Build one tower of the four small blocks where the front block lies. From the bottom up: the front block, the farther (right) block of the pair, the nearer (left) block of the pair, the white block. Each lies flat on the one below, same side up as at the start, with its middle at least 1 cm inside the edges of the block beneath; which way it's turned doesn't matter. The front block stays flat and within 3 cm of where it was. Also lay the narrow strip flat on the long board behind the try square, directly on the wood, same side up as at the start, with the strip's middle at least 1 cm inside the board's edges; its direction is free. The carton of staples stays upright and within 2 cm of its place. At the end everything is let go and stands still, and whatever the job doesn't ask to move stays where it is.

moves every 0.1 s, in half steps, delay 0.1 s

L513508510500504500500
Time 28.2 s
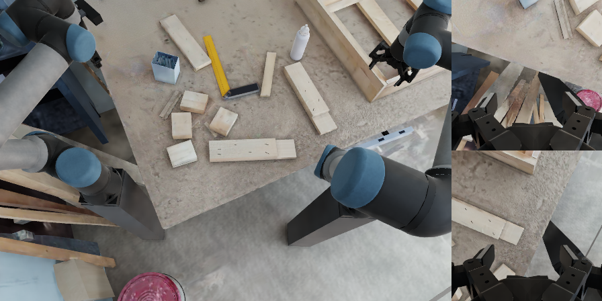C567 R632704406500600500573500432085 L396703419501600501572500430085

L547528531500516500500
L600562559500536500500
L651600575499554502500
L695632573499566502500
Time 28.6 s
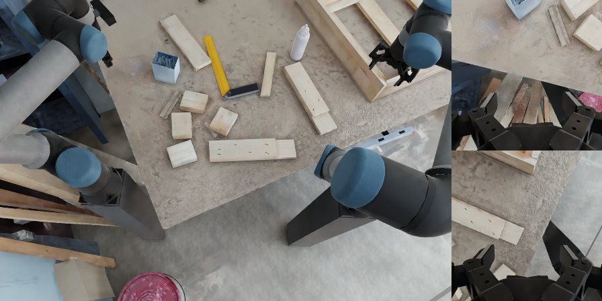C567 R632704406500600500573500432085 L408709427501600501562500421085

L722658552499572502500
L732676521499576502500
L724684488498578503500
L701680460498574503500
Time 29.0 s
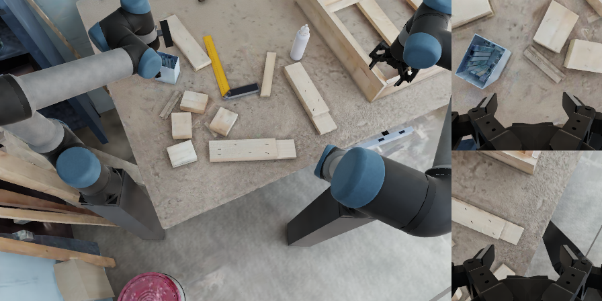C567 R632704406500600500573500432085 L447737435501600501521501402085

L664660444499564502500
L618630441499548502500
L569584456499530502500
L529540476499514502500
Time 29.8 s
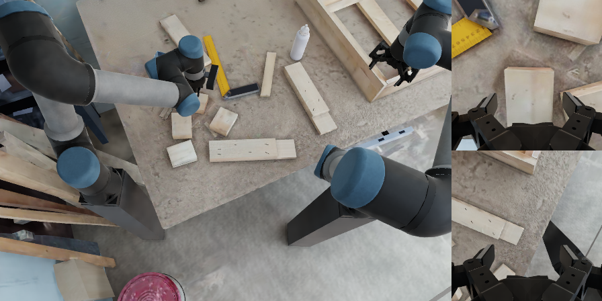C567 R632704406500600500573500432085 L478766425501600500480501402085

L495504497
L497504498
hold
hold
hold
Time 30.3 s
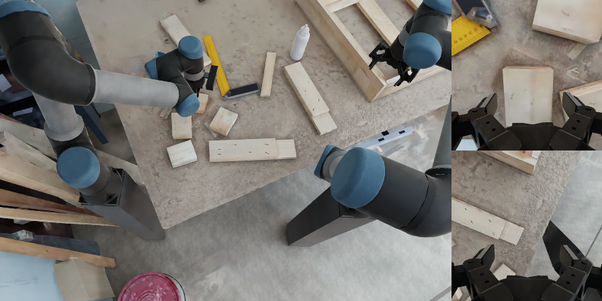C567 R632703406500600500573500432085 L478766425500600500480500402085

hold
L500510500
L499522502
L499532502
L499534502
L499534502
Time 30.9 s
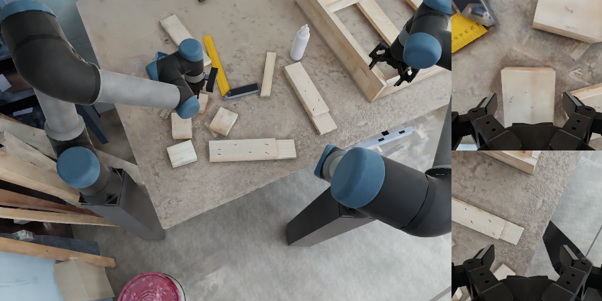C567 R632703406500600500573500432085 L478770425500600500480500402085

L499532502
L500532500
L500532500
L500524500
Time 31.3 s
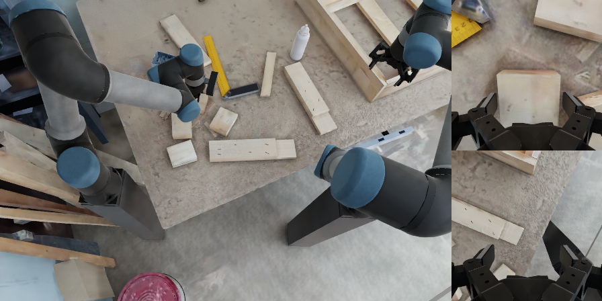C567 R632703406500600500573500432085 L478776425500600500480500402085

L499512502
hold
L500500500
hold
L500494500500498500460
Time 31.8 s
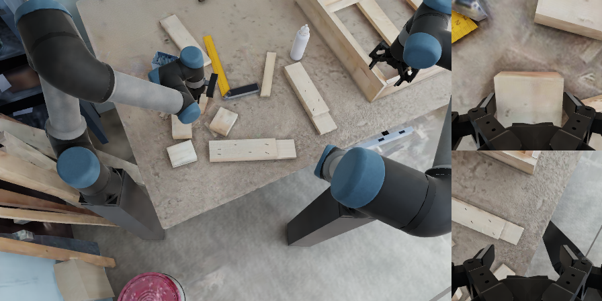C567 R632703406500600500573500432085 L478778425500600500480500402085

L502490501500498500460
L502478501500498500460
L502470501500500500460
L503462502500500500460
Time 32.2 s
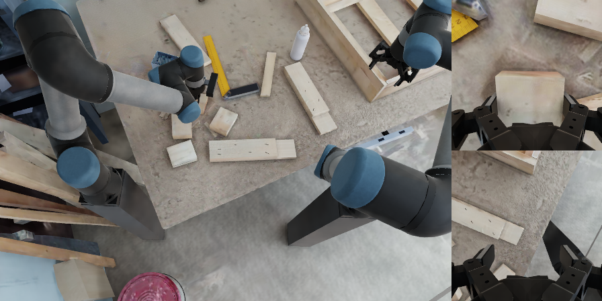C567 R632703406500600500573500432085 L478777425500600500481500402074

L503460502501500498460
L505460503
L503458502
L503462502
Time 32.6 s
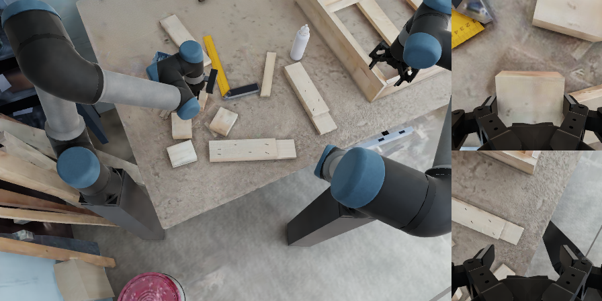C567 R632703406500600500573500432085 L477771425500600500480500402074

L503472502
L505484503
L505492503
L503492502
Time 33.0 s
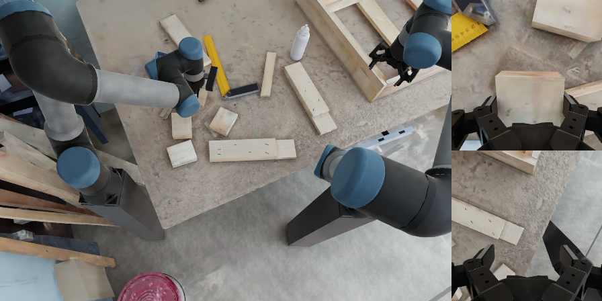C567 R632703406500600500573500432085 L478768425500600500480500402074

L503492502
L503492502
L502496501
hold
hold
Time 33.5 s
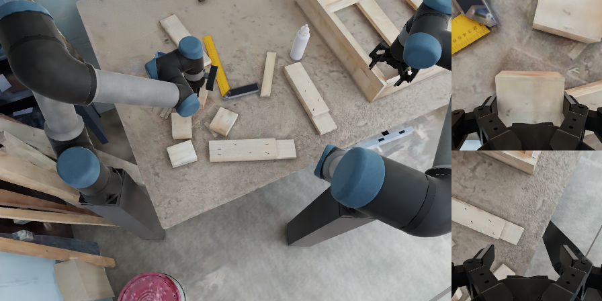C567 R632703406500600500573500432085 L478767425500600500480500402074

hold
L518498490500510500490
L566498458500538500490
L620498416500570500490
L649502380500590500490
L639502374499588502490
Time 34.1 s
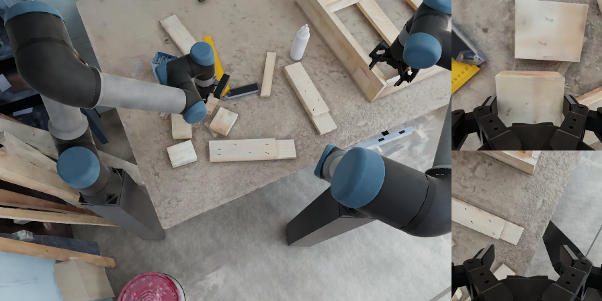C567 R632703406500600500573500432085 L488766419501600500462500408074

L597504404499564502490
L547504451499532502490
L511506486500508500490
L499504497
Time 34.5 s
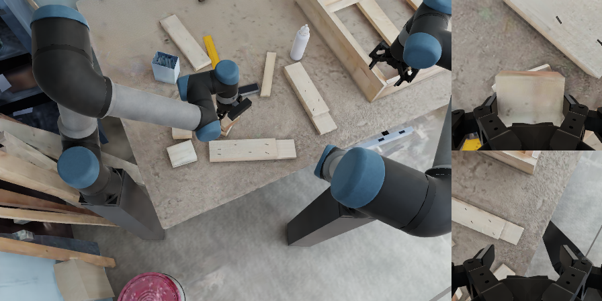C567 R632703406500600500573500432085 L507766401500600500427500432074

L499504497
L500504500
L500504500
hold
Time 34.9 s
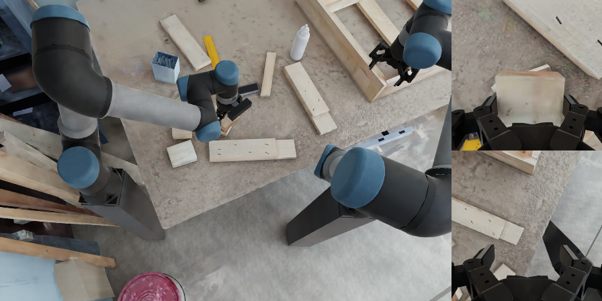C567 R632703406500600500573500432085 L507766401501600500427500432074

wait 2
L500510500
L500518500
L498522499
L498516499
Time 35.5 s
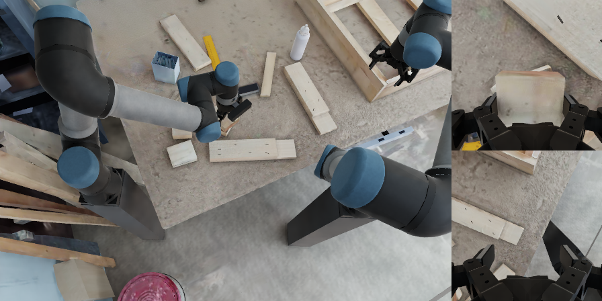C567 R632704406500600500573500432085 L507768401501600500427500432074

L498510499
L500504500
hold
L498502499
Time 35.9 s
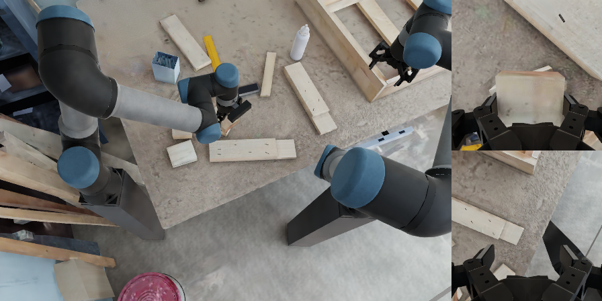C567 R632704406500600500573500432085 L507769401501600500427500432074

hold
L498502499500500500514
L500498500500500500510
L500486500500500500510
L500474500500500500507
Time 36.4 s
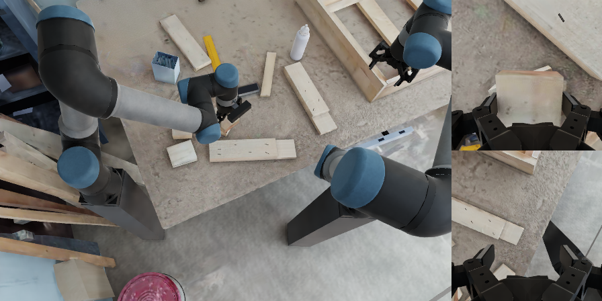C567 R632704406500600500573500432085 L507769401500600500427500432081

L500464500
L502462501
L502462501
L503474502
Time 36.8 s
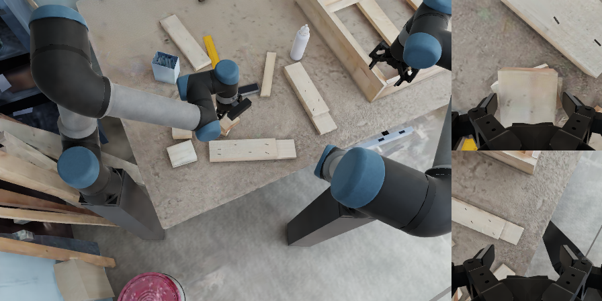C567 R632704406500600500573500432085 L507764401500600500427500432085

L502486501
L502494501
L502494501
L502494501
L502494501
L502496501
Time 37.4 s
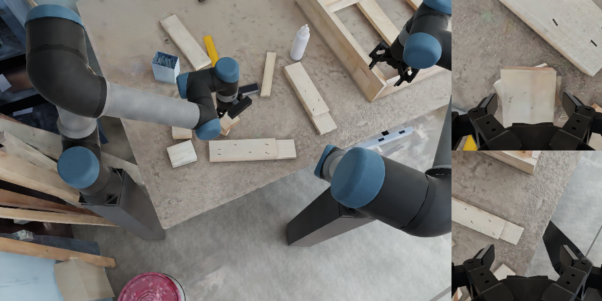C567 R632704406500600500573500432085 L507762401500600500427500432085

hold
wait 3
L493498500500504500500
L474496500500512500500
L445496501500522500500
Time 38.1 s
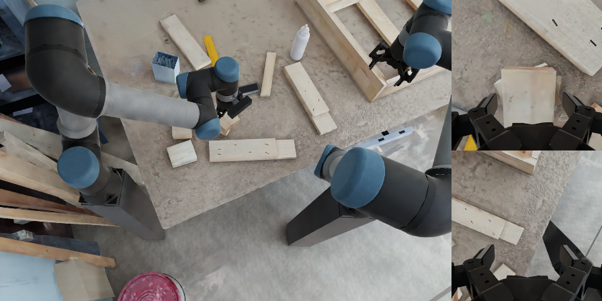C567 R632704406500600500573500432085 L506762401500600500426500433085

L419496502500532500500
L398498501500542500500
L384500497500548500500
L377504494500550500500
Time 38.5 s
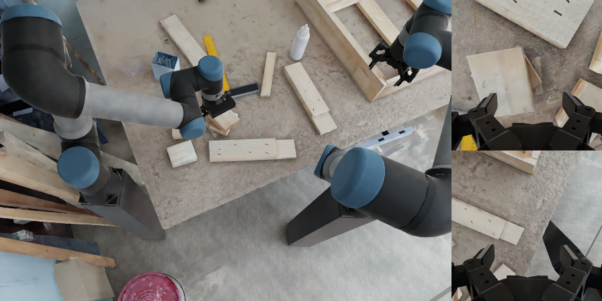C567 R632704406500600500573500432085 L492761401500600500413500450085

L379506491500548500500
L387510489500546500500
L401512489500540500500
L422512489500530500500
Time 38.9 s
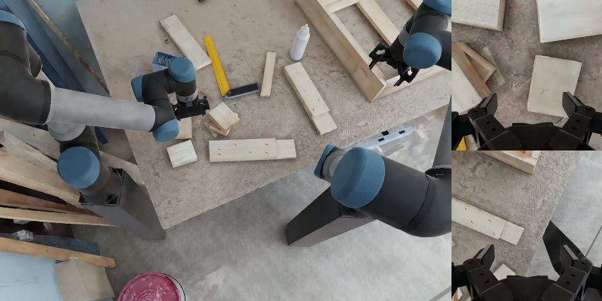C567 R632704406500600500573500432085 L471762400500600500402500478085

L450508493500518500500
L477504495500508500500
L494502499
hold
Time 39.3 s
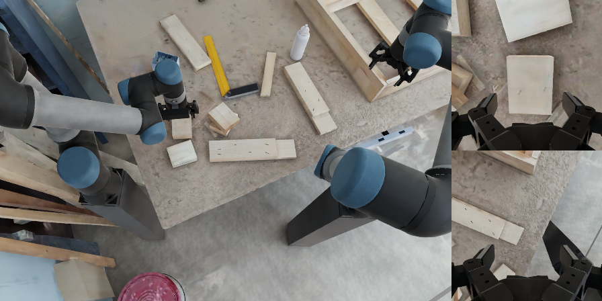C567 R632704406500600500573500432085 L463763398501600500401501490085

L497504501
L498504499
L498504499
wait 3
L497512501
L497522501
L497532501
L499534502
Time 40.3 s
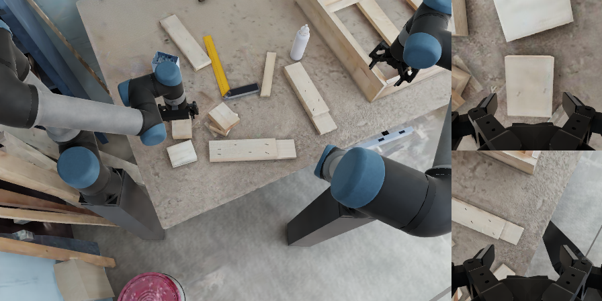C567 R632704406500600500573500432085 L463765398501600500401501490085

L499534502
L500534500
L498522499
L498524499
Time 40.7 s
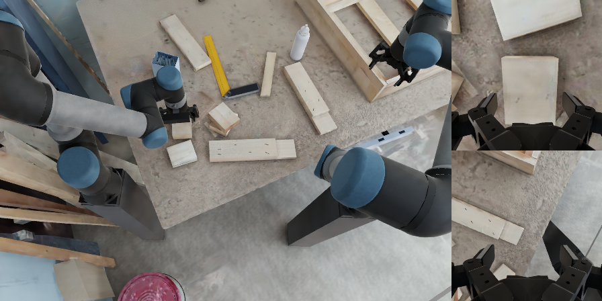C567 R632704406500600500573500432085 L463771399501600500401501490085

L500526500
L500534500
L500534500
L498522499
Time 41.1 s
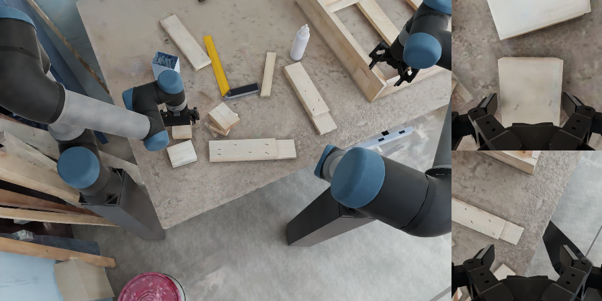C567 R632704406500600500573500432085 L463776399501600500401501490085

L498512499
L500500500
hold
hold
L500494500500500500460
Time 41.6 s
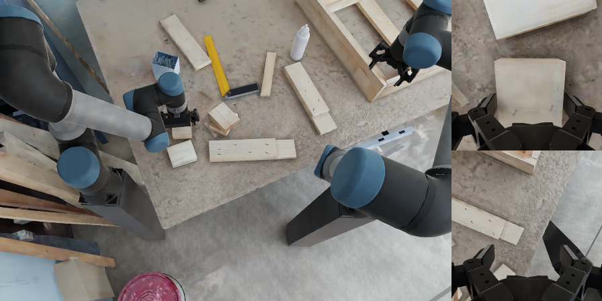C567 R632704406500600500573500432085 L462778399500600500401500490085

L500490500500500500460
L500478500500500500460
L502470501500500500460
L503464502500500500460
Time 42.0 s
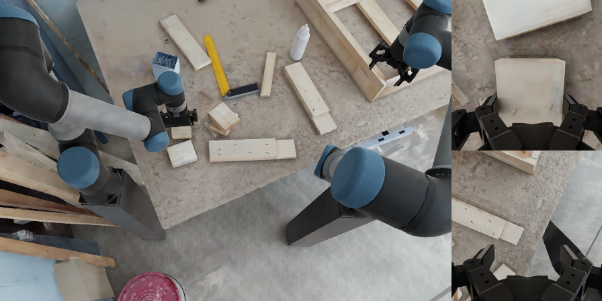C567 R632704406500600500573500432085 L462776398500600500401500490073

L503464502500500500460
L503464502
L503470502
L503470502
